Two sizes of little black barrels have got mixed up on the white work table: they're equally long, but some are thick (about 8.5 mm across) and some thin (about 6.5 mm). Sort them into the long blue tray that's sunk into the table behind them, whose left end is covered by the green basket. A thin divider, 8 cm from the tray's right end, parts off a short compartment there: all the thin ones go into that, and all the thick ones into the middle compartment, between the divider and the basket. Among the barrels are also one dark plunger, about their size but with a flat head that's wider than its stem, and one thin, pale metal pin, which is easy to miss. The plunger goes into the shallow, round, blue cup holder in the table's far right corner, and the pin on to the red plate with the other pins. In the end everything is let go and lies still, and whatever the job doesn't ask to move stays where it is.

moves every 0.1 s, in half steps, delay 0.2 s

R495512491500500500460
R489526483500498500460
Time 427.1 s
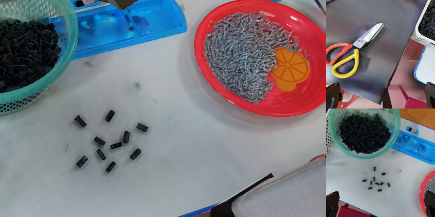C556 R506616370465588531568501573090 L415615267464588532566500576090

R486548471496514496460
R485558464494532494473
R485564467493554493483
R489570471492572491500
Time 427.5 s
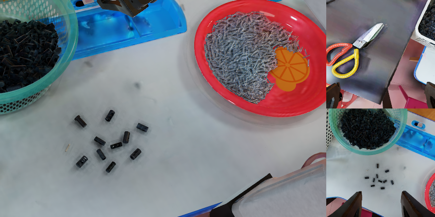C556 R503624365469591528568501573028 L415615267464588532566500576090

R493574479489584491500
R495578483486590491500
R497586486483592491500
R496588484483592494500
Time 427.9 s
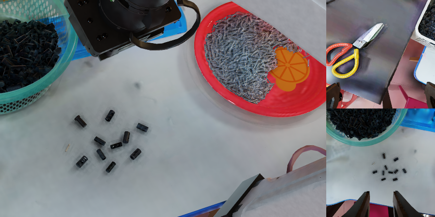C556 R501636358484595527587501549024 L415615267464588532566500576090

R498588483483590497500
R498588483482588498500
R496588484482584501500
R495588483480580502500
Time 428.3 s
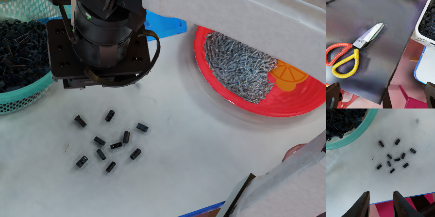C556 R500650355499598519600500510024 L415615267464588532566500576090

R493580481483574505500
R493576484483570505500
R495568489484562507500
R496564490484558507500
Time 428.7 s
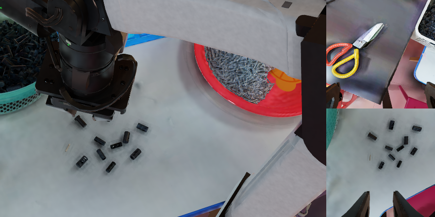C556 R498664352502599510597500475024 L415615267464588532566500576090

R500558494487550507500
R500556494487544507500
R503552494490532504500
R503550494493524501500
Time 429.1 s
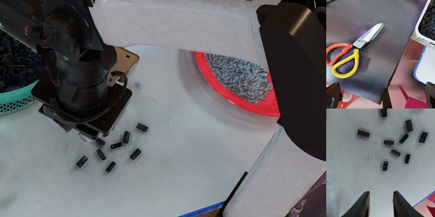C556 R497673351500600503588501452024 L415615267464588532566500576090

R506542497496516498500
R507534502497512497500
R508522500497508497500
R510514499497506497500
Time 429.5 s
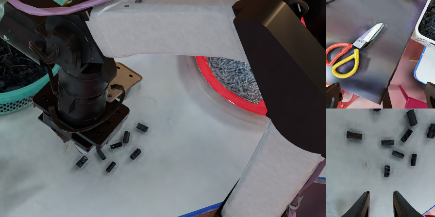C556 R497679351498600501583502445024 L415615267464588532566500576090

R514510495496504496500
R516508493497504494500
R517508492496504493500
R517508492496504493500
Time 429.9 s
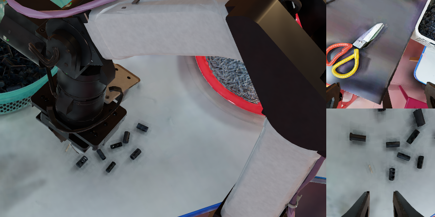C556 R496680352496600501583504444024 L415615267464588532566500576090

R519506493496504493500
R517506492496502493500
R517508492496502493500
R517506492496502493500
R517506492496502493500
R517506492496504493500
R517506492496502493500
R517508492496502493500
R517506492496502493500
R517506492496502493500
R517508492496502493500
R517508492496502493500
R517506492496502493500
R517506492496502493500
R517508492496502493500
R517508492496502493500
R517508492496502493500
R519506493496502493500
R519506493496502493500
R517506492496502493500
R517506492496502493500
R517506492496502493500
R521512491496502493506
R527518488496502493506
R527532488496504493500
R520540492497504494500
R511540497499504496496
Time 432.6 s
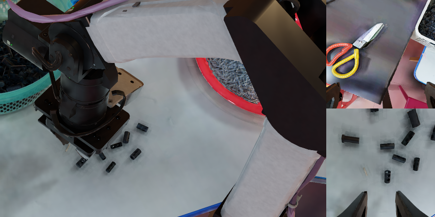C556 R498682351498600500583501444029 L415615267464588532566500576090

R506540500
R504530502
R504524502
R506514500
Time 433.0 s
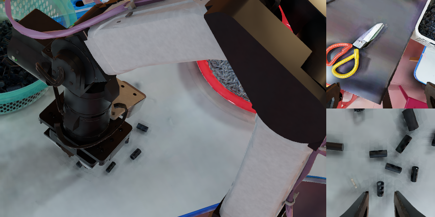C556 R499688350499600499582500443026 L415615267464588532566500576090

R507510499
R511506497
R513506496
R514506495497504494500
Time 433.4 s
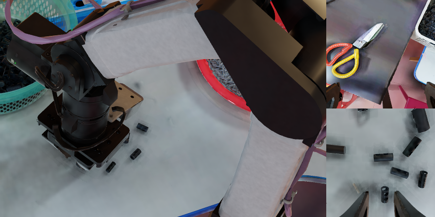C556 R498689351498600500582502443026 L415615267464588532566500576090

R513506496499504496500
R513506496499504496500
R513506496497502494500
R513504496497502494500
R513504496
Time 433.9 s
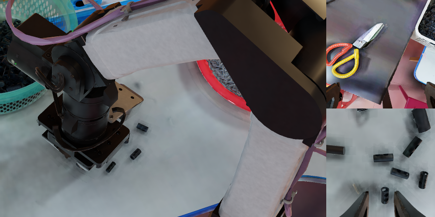C556 R498689351498600500582502443026 L415615267464588532566500576090

R513504496
R513504496
R513504496
R513504496
R511504495
R510504496
R510502496
R507500496
R506500497
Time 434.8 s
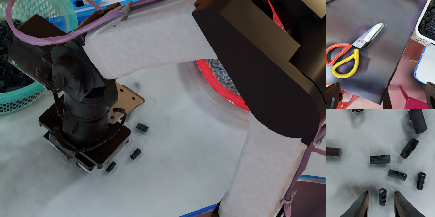C556 R499690351499600500582501442026 L415615267464588532566500576090

R506500497
R506500497
R506500497
R506500497
R506500497
R506500497
R504500499
R504500499
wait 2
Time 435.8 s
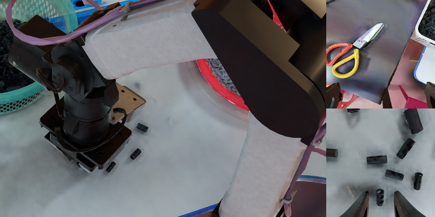C556 R499690350500600499581500442026 L415615267464588532566500576090

hold
R501500501500500500480
R501500501500500500480
R501500501500500500491
hold
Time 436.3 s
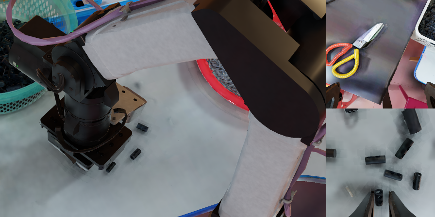C556 R500690350500600499581499442007 L415615267464588532566500576090

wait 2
R501484504
R504470507500502500500
R510450540503488500500
R510430574506474503500
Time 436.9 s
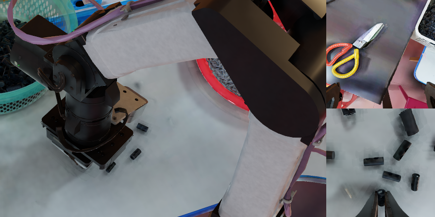C556 R501690350502600497581497441007 L415615267464588532566500576090

R516434618510452504500
R525448639510434502500
R531470651509420497500
R528486653506412494500
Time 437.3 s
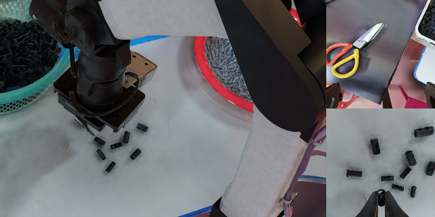C556 R504681366499600501586501449007 L415615267464588532566500576090

R518494652507410496500
R511492650507412499500
R501498640508416500500
R498502632508422500500
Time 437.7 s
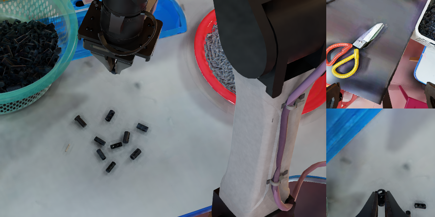C556 R509680391501600504598500482007 L415615267464588532566500576090

R495514613507428502500
R492522602506436500500
R490536576504446502500
R487546556504454504500
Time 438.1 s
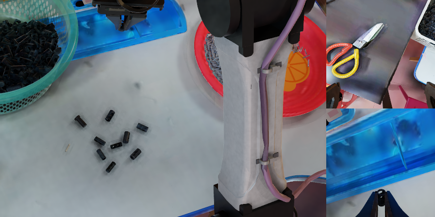C556 R510683411500600507599499513007 L415615267464588532566500576090

R487548532504466504500
R482544528507476507500
R478532526510484507500
R478528518507488507500
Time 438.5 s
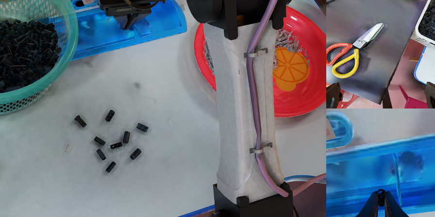C556 R511690415501600505596498529007 L415615267464588532566500576090

R480520514506490506500
R481514509504492507500
R483508508503494506500
R483508508503494506500
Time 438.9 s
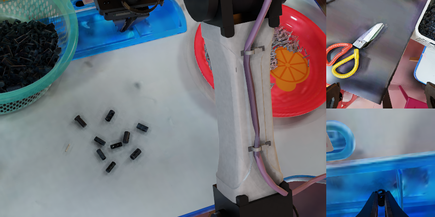C556 R511693417500600507595498532007 L415615267464588532566500576090

R483506508503494506500
R483506508503494506500
R483506508503494506500
R481506507503494506500
R484504507503496506500
R489502505
